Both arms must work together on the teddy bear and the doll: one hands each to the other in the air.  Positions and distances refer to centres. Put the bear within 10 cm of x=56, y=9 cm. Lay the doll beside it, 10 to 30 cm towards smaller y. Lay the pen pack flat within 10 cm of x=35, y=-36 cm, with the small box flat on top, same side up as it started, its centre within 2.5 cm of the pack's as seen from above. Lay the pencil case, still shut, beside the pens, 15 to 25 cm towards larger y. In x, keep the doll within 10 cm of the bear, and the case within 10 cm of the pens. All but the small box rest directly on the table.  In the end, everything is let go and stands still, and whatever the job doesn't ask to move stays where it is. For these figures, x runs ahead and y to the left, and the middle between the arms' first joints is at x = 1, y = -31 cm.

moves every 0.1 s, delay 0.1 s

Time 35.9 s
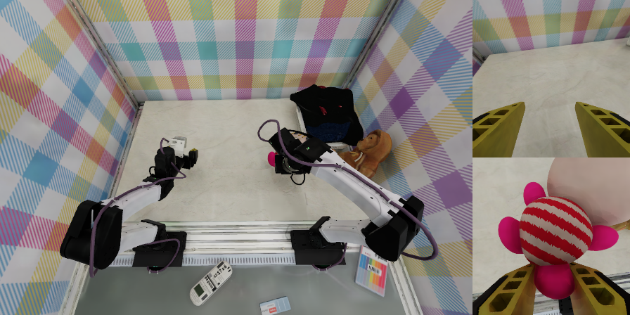C560 R541670332505593537600494501035 L444680360518542589597504478069

R405485541514456516490 L554463456504537505500
R409481539516461517490 L549466451505536504500
R415478534516465518490 L546468448505535503500
R429476527514472517490 L545476457505533503500
R439475522512477516490 L546481466504530502500
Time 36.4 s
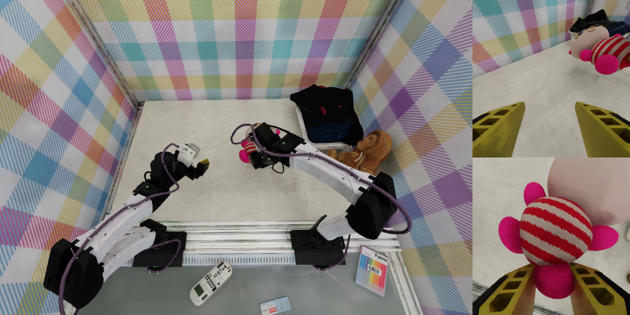C560 R517674343482590540590498544035 L462668343552539576580509440069

R454476516510484514490 L542490483503523501500
R464477511508489512490 L537494495502517500500
R478484506505494508490 L528493504503511499500
R488491502502496504490 L523485508506508497500
R488491501502497505490 L517475507509506495500
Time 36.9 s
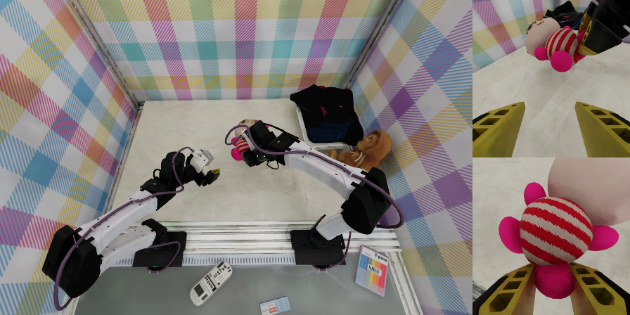C560 R511674346476588542584498553035 L474673338566545560564508424069

R487491501502497505490 L513473505509505495500
R487491501502497505490 L511473504509504495500
R487491501502497505490 L510475503508504496500
R487491502502497505490 L509476503507504496500
R487491502502497505490 L509477502507504496500
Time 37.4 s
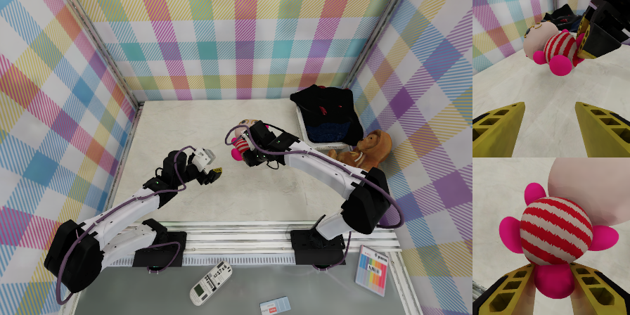C560 R511674346476588542584498554035 L476672339567544560563509423069

R487491501502497505490 L509478502507504496500
R487491501502497505490 L508478502507503496500
R487491501502497505490 L508479502506503497500
R487491502502497505490 L508479502506503497500
R487491502502497505490 L508479502506503497500
R487491501502497505490 L507479502506503497500
R487491501502497505490 L507479502506503497500
R487491502502497505490 L507479502506503497500
R487491502502497505490 L507480502506503497500
R487491502502497505490 L507479502506503497500
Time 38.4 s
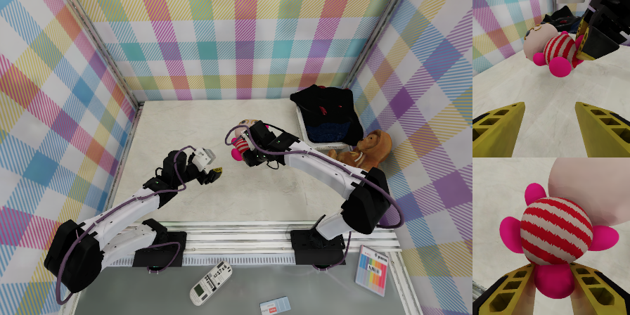C560 R511674346476588542584498554035 L476671339568543560563509423069

R487491502502497506490 L507482501505503497500
R487491502502497506490 L506485501505503497500
R487491502502498505490 L506485501505503497500
R488491502502498505490 L506485501505503498500
R488491502502498506490 L505486501504503498500
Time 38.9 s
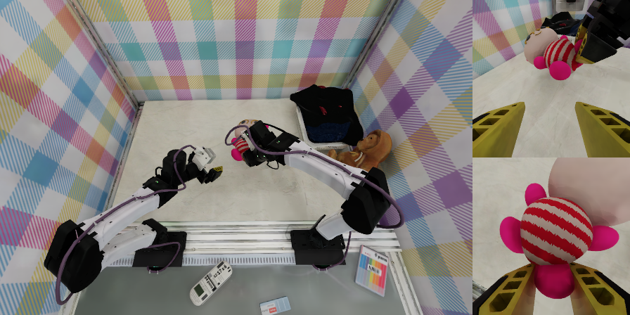C560 R511674346476588542584497554035 L477670339568541560562509422069

R488491502502498506490 L505486501504502498500
R488491502502498506490 L505487501504502498500
R488491502502498506490 L505487501504502498500
R488491502502498506490 L505488500504502498500
R488491502502498506490 L505487501504502498500
R489492503502498505490 L504488501504502498500
R491492502502499504490 L504488501504502498500
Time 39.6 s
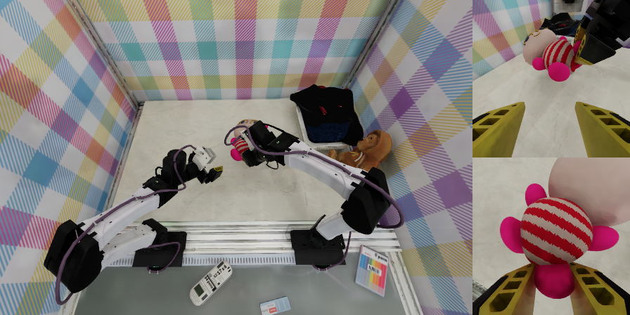C560 R510674346474587542584498555035 L477670339569541560562510422069

R494493502501499503490 L504488501504502498500
R495494502 L504488501504502498500
R496494503 L504488501504502498500
R496494503 L504488501504502498500
R497494503 L503489501503501498500
